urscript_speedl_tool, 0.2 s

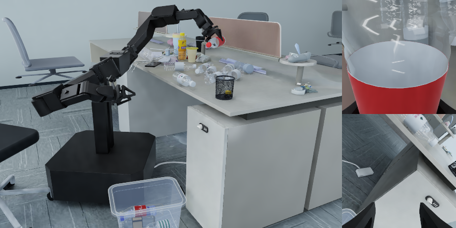R -199 451 1493, 83 23 50, 51 -65 -56, 49. L 298 252 2009, 59 75 -29, -65 66 38, 58. Camera 1189, 0 34 94, 100 0 0

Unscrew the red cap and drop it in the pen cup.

speedl(in_tool([0.171, 0.178, 0.134, 0.30, 0.36, 0.04]), a=5) # right
rq_move(129) # right
speedl(in_tool([0.157, -0.039, -0.020, 0.31, 0.02, 0.13]), a=5) # left
rq_move(134) # left
